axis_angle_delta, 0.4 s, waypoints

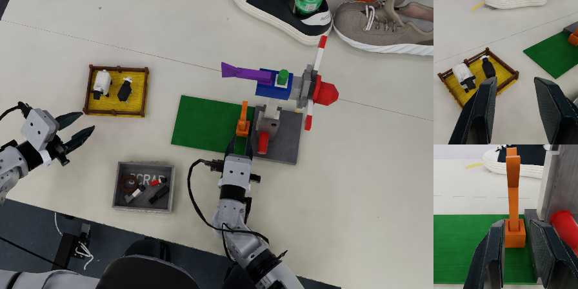R 361 -32 61, 99 11 -10, 11 -99 1, 22. L 290 260 140, 81 -47 -35, -50 -87 1, 34. Camera 79 -60 947, 28 8 -96, 27 -96 0

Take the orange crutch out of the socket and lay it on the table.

right position: 3.9 0.5 -0.2; rotation: -0.96 -0.29 -0.07 2.2; gripper: 2.2
left position: 0.0 0.0 0.0; rotation: -0.47 0.71 0.53 0.1; gripper: 3.4
